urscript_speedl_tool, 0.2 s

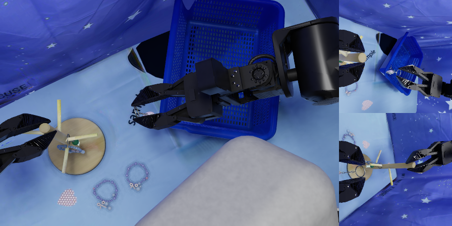R -61 775 159, -88 45 -11, -12 1 99, 24. L -225 744 120, 67 60 43, 54 1 -84, 19. Camera 1012, 0 98 20, 100 0 0

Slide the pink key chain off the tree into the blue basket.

speedl(in_tool([-0.107, 0.070, -0.067, -0.01, -0.41, 0.00]), a=5) # right
rq_move(225) # right
speedl(in_tool([-0.008, 0.003, -0.007, 0.01, 0.01, 0.00]), a=5) # left
rq_move(255) # left
